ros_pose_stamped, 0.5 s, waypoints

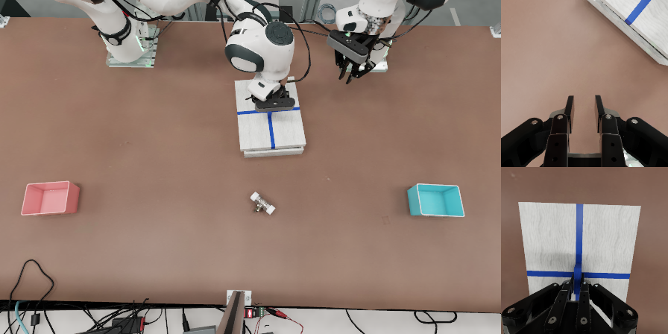R 328 92 102, -2 0 -100, 11 -99 0, 15. L 288 337 230, 18 0 -98, -71 -69 -13, 26. Camera 837 30 933, -31 0 -95, -2 100 0
right_pose: {position: {x: 0.3284, y: 0.0919, z: 0.1022}, orientation: {x: -0.998, y: -0.055, z: 0.012, w: 0.000}}
right_gripper: {position: 0.0151}
left_pose: {position: {x: 0.2877, y: 0.3368, z: 0.2296}, orientation: {x: -0.916, y: 0.391, z: -0.084, w: 0.033}}
left_gripper: {position: 0.0263}

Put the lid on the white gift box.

right_pose: {position: {x: 0.3367, y: 0.0931, z: 0.0935}, orientation: {x: -0.999, y: -0.045, z: 0.025, w: -0.002}}
right_gripper: {position: 0.0000}
left_gripper: {position: 0.0257}
